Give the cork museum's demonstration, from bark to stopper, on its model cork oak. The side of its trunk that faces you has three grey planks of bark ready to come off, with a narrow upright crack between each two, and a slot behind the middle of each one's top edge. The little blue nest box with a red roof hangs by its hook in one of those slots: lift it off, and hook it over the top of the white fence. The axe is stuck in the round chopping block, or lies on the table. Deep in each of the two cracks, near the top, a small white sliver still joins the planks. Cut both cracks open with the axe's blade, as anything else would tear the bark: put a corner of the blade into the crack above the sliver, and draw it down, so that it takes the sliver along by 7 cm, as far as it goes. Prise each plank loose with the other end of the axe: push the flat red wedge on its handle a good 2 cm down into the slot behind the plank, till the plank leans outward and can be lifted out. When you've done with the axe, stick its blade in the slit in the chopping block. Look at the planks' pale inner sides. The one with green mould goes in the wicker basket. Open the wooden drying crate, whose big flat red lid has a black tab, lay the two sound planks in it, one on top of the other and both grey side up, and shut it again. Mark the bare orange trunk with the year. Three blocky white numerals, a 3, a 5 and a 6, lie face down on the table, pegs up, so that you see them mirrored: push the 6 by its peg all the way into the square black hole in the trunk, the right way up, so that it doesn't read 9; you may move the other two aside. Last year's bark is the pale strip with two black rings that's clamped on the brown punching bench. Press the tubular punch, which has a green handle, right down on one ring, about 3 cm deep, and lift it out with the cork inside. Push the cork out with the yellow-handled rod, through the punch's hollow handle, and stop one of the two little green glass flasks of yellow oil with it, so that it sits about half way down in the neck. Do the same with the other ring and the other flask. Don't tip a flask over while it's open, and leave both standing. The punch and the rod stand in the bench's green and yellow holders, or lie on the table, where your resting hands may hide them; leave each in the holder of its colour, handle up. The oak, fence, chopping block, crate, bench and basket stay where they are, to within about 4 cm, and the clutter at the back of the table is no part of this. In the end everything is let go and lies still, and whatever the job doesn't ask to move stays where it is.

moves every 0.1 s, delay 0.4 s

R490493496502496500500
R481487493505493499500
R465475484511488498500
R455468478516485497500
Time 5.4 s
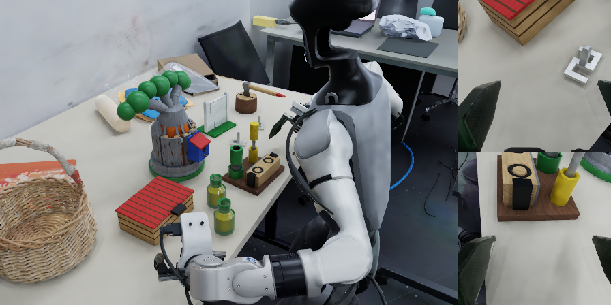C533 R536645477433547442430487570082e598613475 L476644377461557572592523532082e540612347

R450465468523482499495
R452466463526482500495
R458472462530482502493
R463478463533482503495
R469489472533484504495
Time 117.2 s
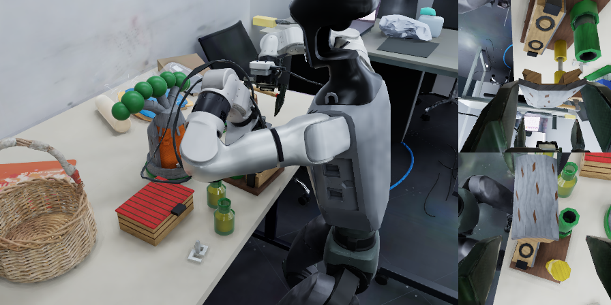C533 R518613459482573434407509534070e572580496 L515620440530579553407512535049e489589381

R502501497499499499460
R502500498499499499460
R501500498500499500460
R501500498500500500460
R501500499500500500460
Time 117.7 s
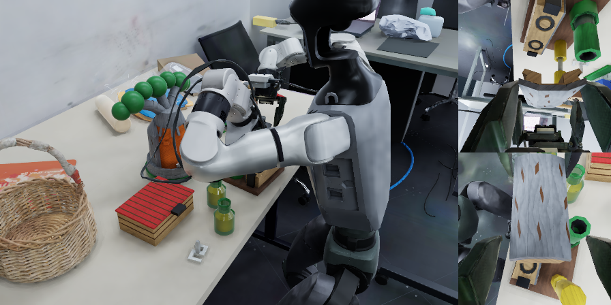C533 R518618454482570431407510535064e571584496 L515620440530579553407512535049e489589381

R501500499500500500460
hold
hold
hold
hold
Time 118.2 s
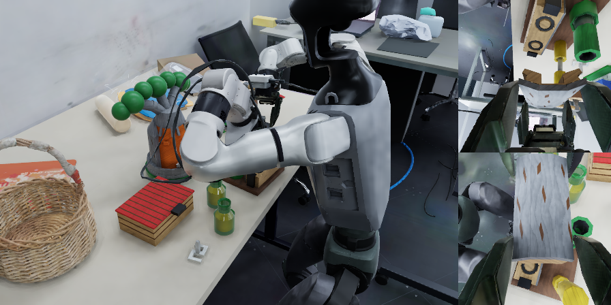C533 R518618454482570431407511535048e571584496 L514620440530579553407512535049e489589381

L500500500500500500526
L500500500500500500526
L500500500500500500522
L499501499499500501505
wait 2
L501502499
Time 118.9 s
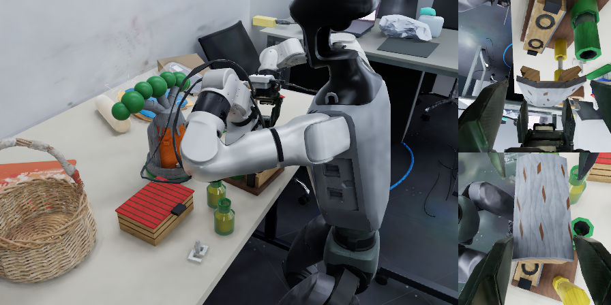C533 R518618453482570431407511535048e571584496 L515619440530579553407512535071e489589381

hold
hold
L498490494
L495481488
L489480483502493497500
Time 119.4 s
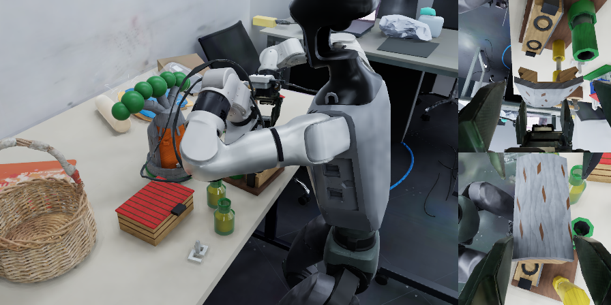C533 R518618453482570431407511535048e571584496 L514620440529580553407511535073e489589381

L487484483504486495500
L484498483504476493500e519490455
L483508484503470493500e523491455
L479518483499465493490
L479520483496465492490
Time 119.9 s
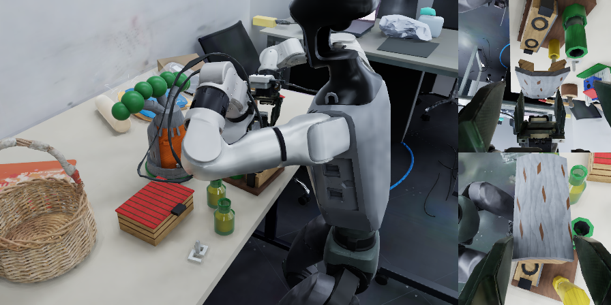C533 R518618453482570431407511535048e571584496 L511615436527579555405512529073e490586376

L473521480493464494487
L470523477491464494491
L467523472488464495490
L464523468487463496494
L463522463484464498500
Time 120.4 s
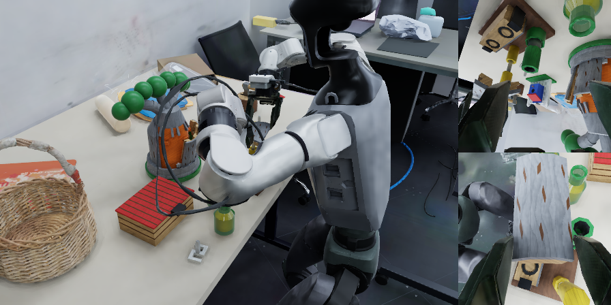C533 R518618453482570431407511535048e571584496 L500620428503579562404519481063e499582360

L463522459482465499500
L470517465484472499500
L478513470487478499500
L489508482492488499500
L496504491496495499500
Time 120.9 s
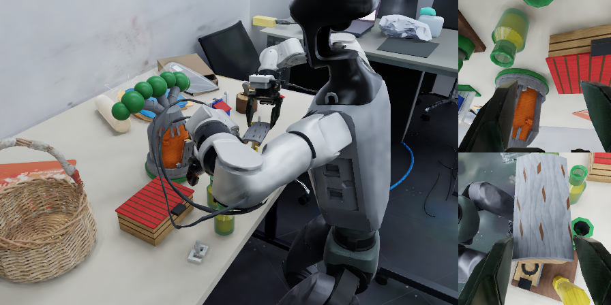C533 R518618453482570431407511535048e571584496 L484629415478589540429513431052e503581356

L500502497
L501501498
hold
hold
L498508501
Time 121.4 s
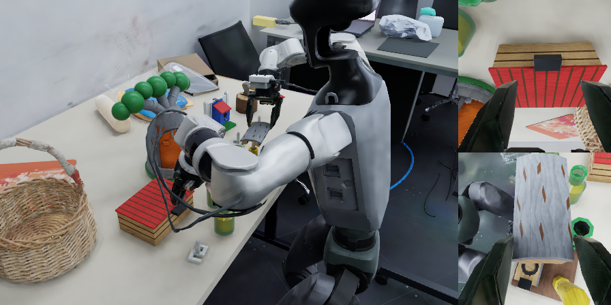C533 R518618453482570431407511535048e571584496 L477633407471593522447503415052e502582357

L496516502
L492522502
L490522502499498501500
L490522503
L490521502
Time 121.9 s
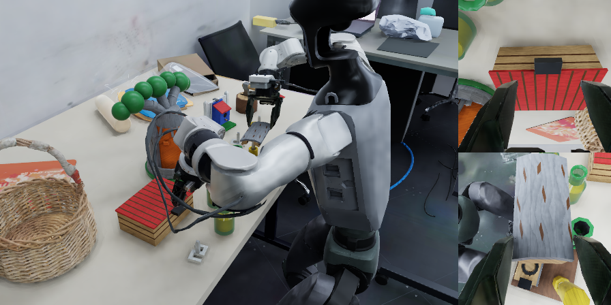C533 R518618453482570431407511535048e571584496 L477635407473594521447504415052e502583357

L493513500
L495505499
L497501499500500502495
L498501500500500501495
L498500499500500501490
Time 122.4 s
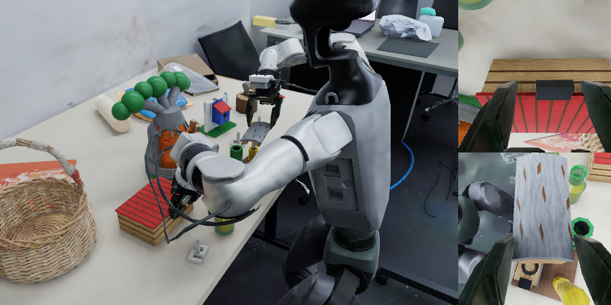C533 R518618453482570431407511535048e571584496 L475645409473594521449504414052e499588360

L499500500500501501490
L499499500500501501490
L499499499500500501490
L499500499500500500490
L500500500500500500490
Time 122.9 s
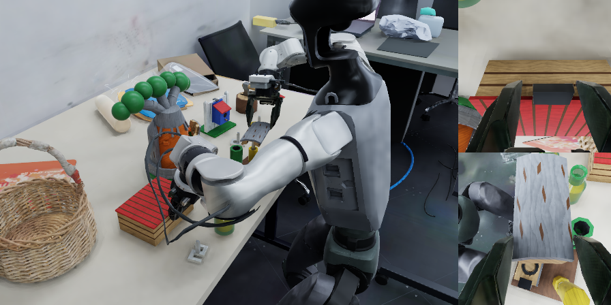C533 R518618453482570431407511535048e571584496 L474646409473594521449504414042e499589360

L499500500500500500490
L500500500500500500495
L500500500500500500495
L500500500500500500495
L500500500500500500505
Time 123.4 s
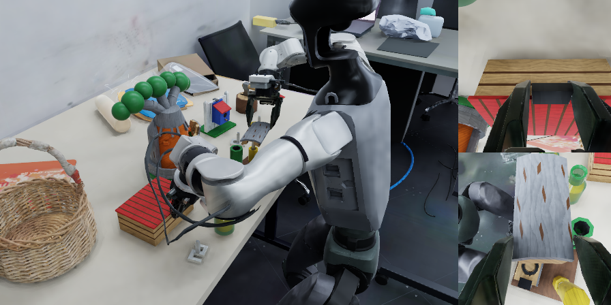C533 R518618453482570431407511535048e571584496 L474646408472594521449504414030e499589360

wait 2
L500489501501500502500
L499479501502500504500
L496468503503500506500
L494464505504499506500
L491463507505499506500
L489464508505499506500
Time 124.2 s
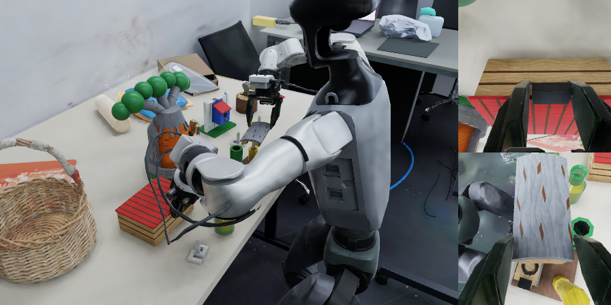C533 R518618453482570431407511535048e571584496 L474644408471593521448503415030e499588360

L485466510505500506500
L483468512505500506500
L479471514505500506500
L477473515505499506500
L474476517506499506500
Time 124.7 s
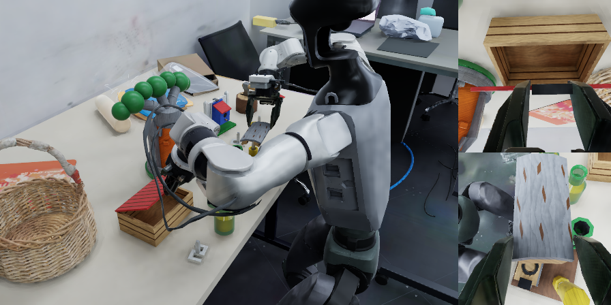C533 R518618453482570431407511535048e571584496 L470630410462589525448502415030e500583359

L471478518506499507500
L468482520506499507500
L468486520506499507500
L468492519505499506500
L468496519505500506500e490509523
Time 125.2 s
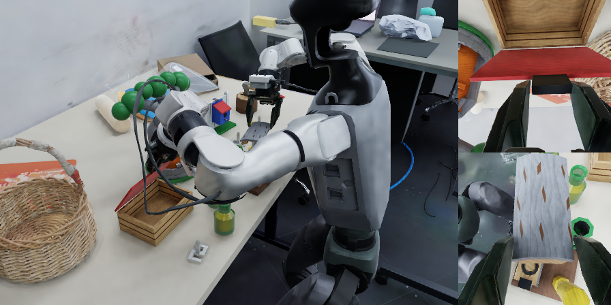C533 R518618453482570431407511535048e571584496 L461619416455584530447502415030e496583364

L470501518504500506500e491510522
L473504516504500506500
L483503509502500504500
L492502504
L498501501500500500522
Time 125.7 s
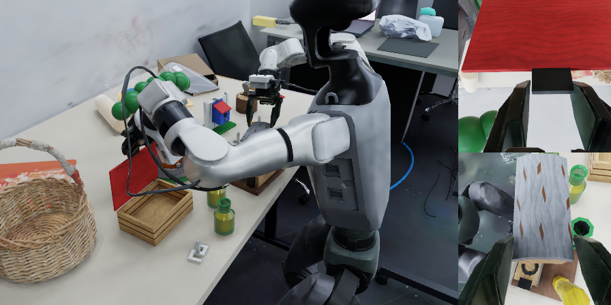C533 R518618453482570431407511535048e571584496 L447615424446577535447502415030e491585372

L500501500500500500522
L500499502500500500514
L500498503
L500497503
L501498502
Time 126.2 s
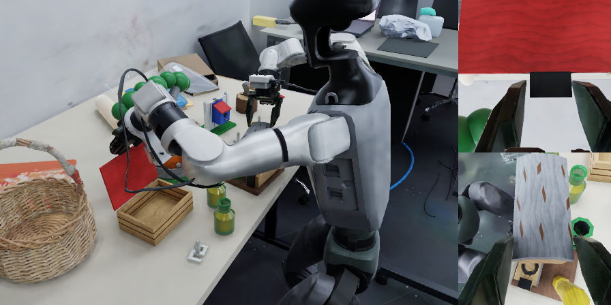C533 R518618453482570431407511535048e571584496 L442616427444574537447503415043e490587376

hold
hold
hold
hold
hold
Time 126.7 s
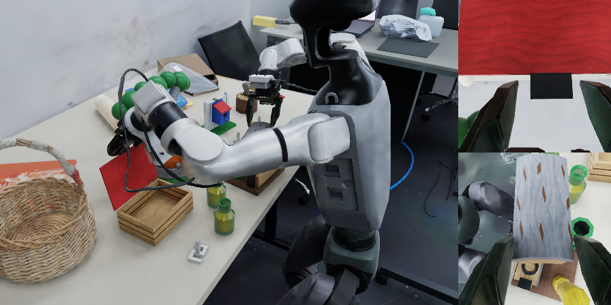C533 R518618453482570431407511535048e571584496 L441617427443574537447502415051e490587377

hold
R488503495499500502490 L506493497
R476507491499501505490 L511486493
R456514484499504508490 L515483488504500500500
R444520480500507509490 L516484484508499499500
R436521474502508508490 L511494475512498499500
R434521474504510506490 L506500470514498500500
R433519471508511503490 L500498465506501502500
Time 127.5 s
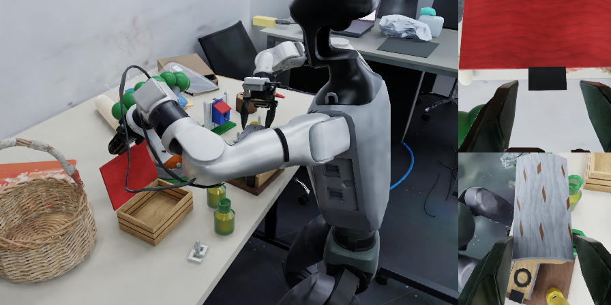C533 R513619450480567429406508534048e565588496 L443614425443574536448502415051e491586374

R434517471511511501490 L494491465498503504500
R436515470516513497490 L493490467491504502500
R438514471519516494490 L493494466488503500500
R452510478520516494490 L495497477491501500500
R466507487520516494490 L497503484494499499500
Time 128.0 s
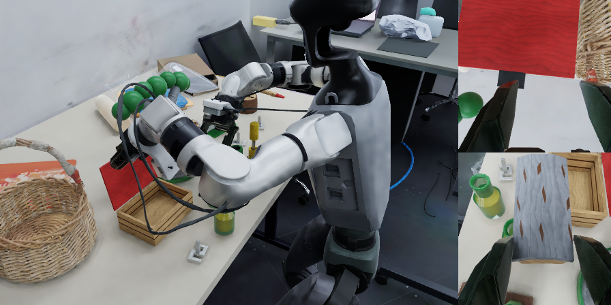C533 R486627434467566433410499543048e542597486 L447612412443570543450513414051e499584360

R481504500514511497490 L498503492497499499500
R491502505508506499490 L498502494
R496501509504502501490 L498502495
R498499502503499501490 L499503496
R498498501503499501490 L499503496
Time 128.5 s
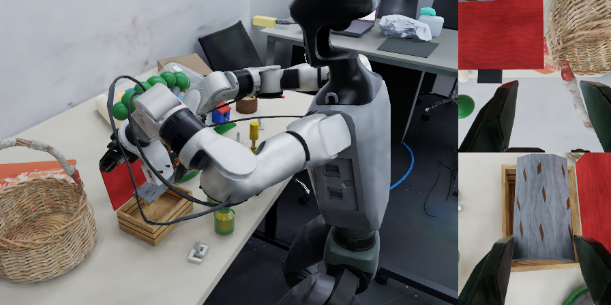C533 R465630418462582456418493557048e522591461 L446609403444573539446503416051e500581359

R498498501503499502490 L499502498
R499497498
R500498498
hold
hold
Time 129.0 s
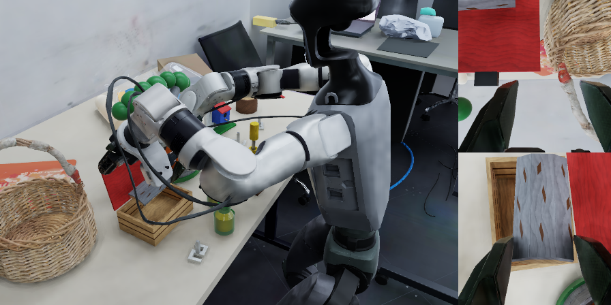C533 R463632420462584462421492561048e521590457 L445610402444574538446503416051e500581359

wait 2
R500508500499500501490
R500517500
R500524499497499502490
R499527499497499502490
R499525499
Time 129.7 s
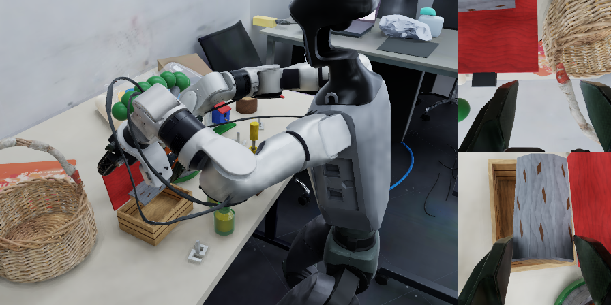C533 R463631420461584462420490559048e521590457 L445610402444574537447502415051e500581359

R499522501
R500520500
R500520500
R500514500
R501508500
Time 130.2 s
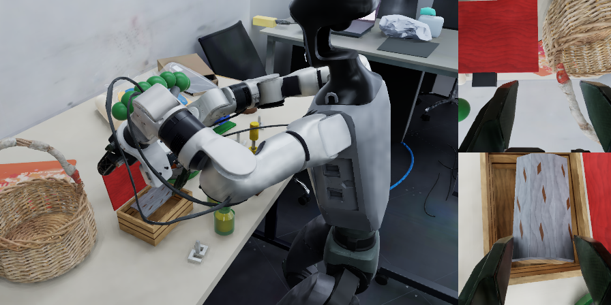C533 R463641420459582459420490559048e522596457 L445610402444574537447502415051e500581359

R502504499500500500514
R502503499499500499510
R502503498499500499508
R503503498
R503503498
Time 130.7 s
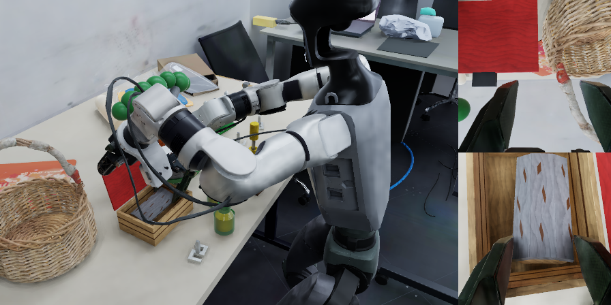C533 R463646420458582460420489559049e523599456 L445610402444574537447502415051e500581359

R503503498
R503502498
R503502498
R502502499
R502502499
R502502500
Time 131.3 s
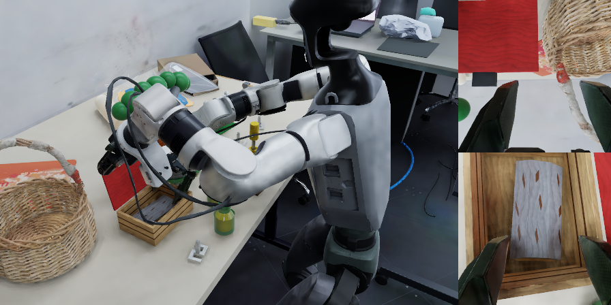C533 R462646420458581460421488560057e523599456 L445610402444574537447502415051e500581359

R502502500
R502502500
R502502500
R501491500
R501479500
R500465498500500500500
R496455498500500503500
R494458500492500509500 L505505503506499496500
R493464502484500515500 L509509507511498492500
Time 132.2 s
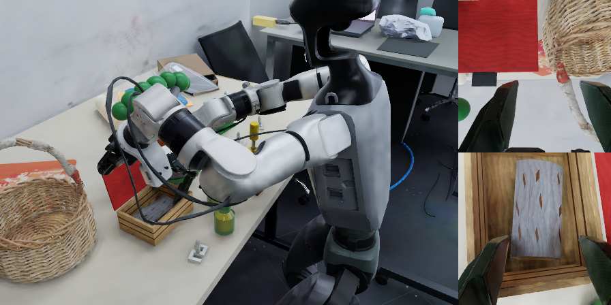C533 R463646421459582460420489560057e523598457 L445610402444574537447502415051e500581359

R494452499489498510500 L519519513520497484500
R495434493499497503500 L525525520526496479500
R498438493507499496500 L530529521529493475500
R503456498508503492500 L531526525531491475500
R502478502505504494500 L533524524530489474500
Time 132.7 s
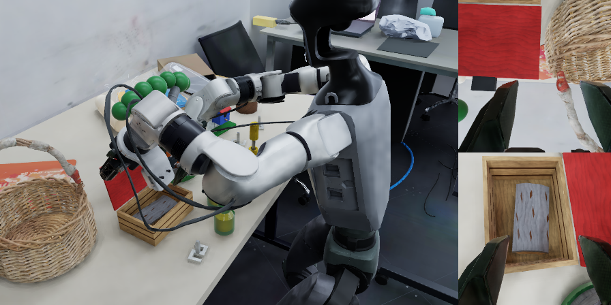C533 R463632422454576453421490561057e523594463 L447613402448575541449512415051e501582358

R499490505502504497500 L534522524529488473500
R497496505 L534517524529487473506
R496494504 L534514523528486472506
R496493502500501503500 L534506524528485472505
R496493502500501503500 L534499525527484472500
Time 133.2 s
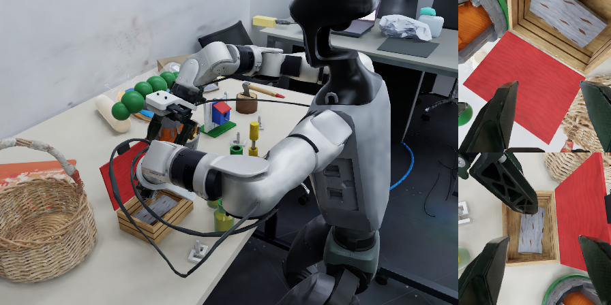C533 R464613419460581458419490558057e521580459 L460627410468568566473560425051e506583353

R496494502 L531491527527483473500
R497495501 L527485528527483473500
R498496500 L520483527527482473500
R499498500 L517484525527482473500
L512489522526481473506e504532497
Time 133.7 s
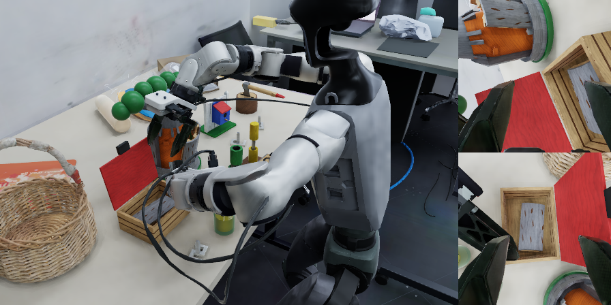C533 R464613420460582459420491559057e521580459 L474630421475546585516589456058e508584352

L509494520525481472506e506541498
L505495519524480474500
L503495519523481475500
L506503517522481473500
L508507517521481472500
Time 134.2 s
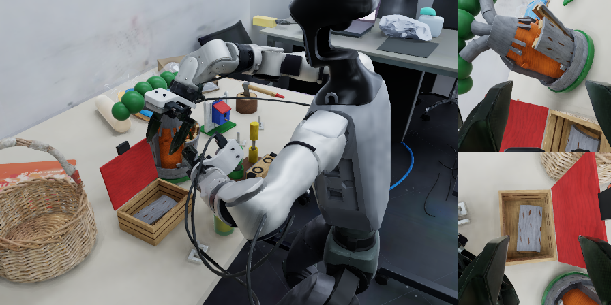C533 R463612419459581458420490559057e521579459 L480624432463520591555583504062e509592352

L509509518519480472500
L510510518517480472500
L512513518514479472500
L513514517512479472500
L513513514508483477500
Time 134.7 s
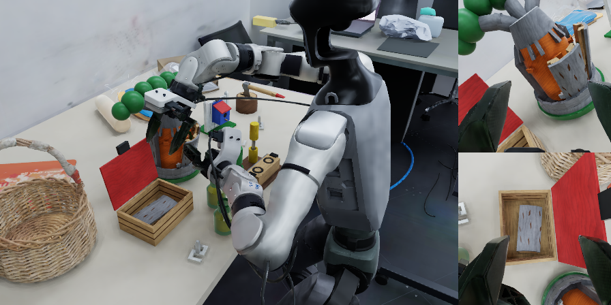C533 R463612420459581458420490559057e521579459 L480623440439504579571548552063e513614357

L511513511505487482500
L510509506502494490500
L509505504501500495500
L509502502500503498500
L509501503500503498500
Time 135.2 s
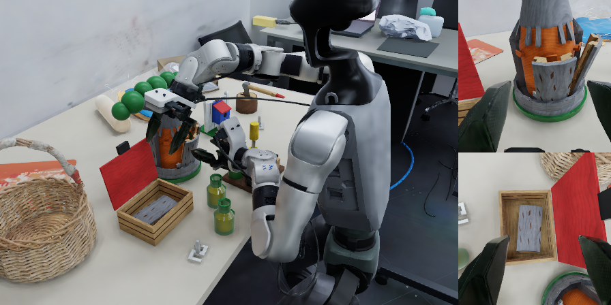C533 R463612420459581458420490559057e521579459 L482627447419514557558507581063e520631374

L509500503500503498500
L509500503501503498500
L508499503501503499500
L505499502
L503499501
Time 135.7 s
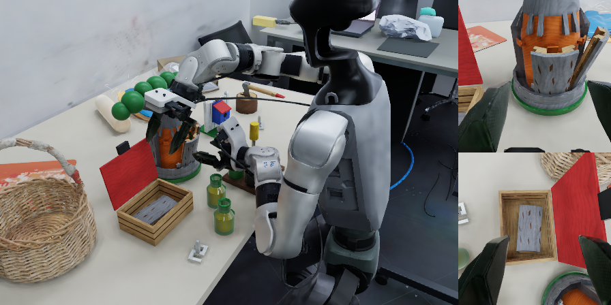C533 R463612420459581458420490559057e521579459 L482629447417519552554504584063e522632377

hold
hold
hold
hold
L493502505
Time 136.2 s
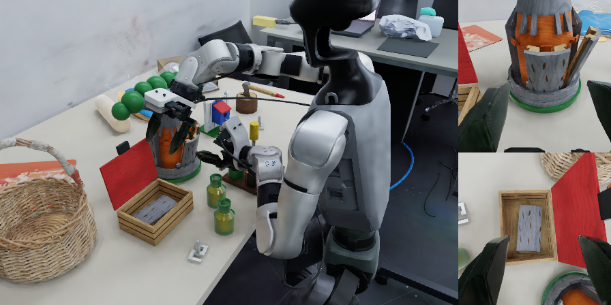C533 R463612420459581458420490559057e521579459 L484629448418519555556503583063e522632378

L487503510501499500500
L480504513
L477504513
L477504513
L478504513501499499500
L485502507
L491501502
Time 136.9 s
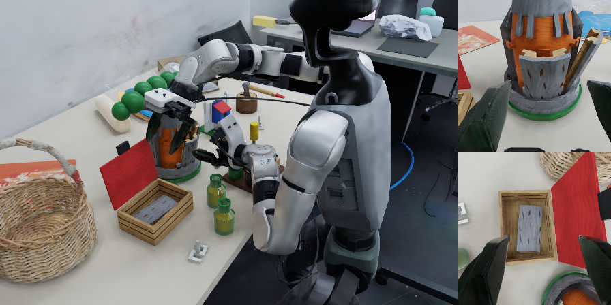C533 R463612420459581458420490559057e521579459 L480630451419519555556502583063e521632380

L496499500501499500460
L496498500501499501460
L496498500501499501460
L497498500501499501460
L497499500500499500460
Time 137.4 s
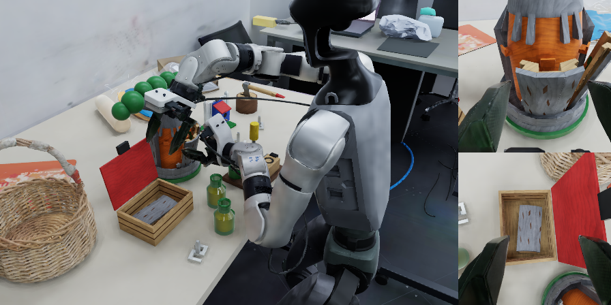C533 R463612420459581458420490559057e521579459 L475632455419520555556501583057e518632384

L498499500500499500460
L498499500
hold
hold
hold
